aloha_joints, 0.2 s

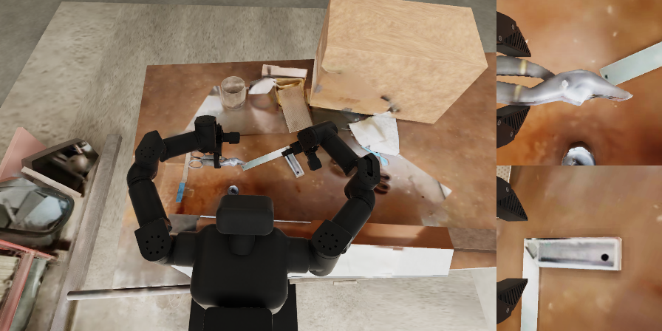R joints -78 -42 78 -75 87 -66 22, 585 -219 84, 39 12 -91, -44 90 -7, 74. L joints -97 29 -111 -85 32 52 -59, 512 149 84, -1 1 -100, -100 -3 1, 62. Camera -169 -26 1324, 47 2 -88, 4 -100 0
[-1.699, 0.513, -1.945, -1.475, 0.552, 0.908, -1.025, 0.58, -1.353, -0.741, 1.361, -1.307, 1.523, -1.155, 0.384, 0.68]

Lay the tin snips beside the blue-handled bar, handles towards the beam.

[-1.703, 0.518, -1.942, -1.482, 0.552, 0.910, -1.022, 0.38, -1.353, -0.741, 1.361, -1.307, 1.523, -1.155, 0.384, 0.69]
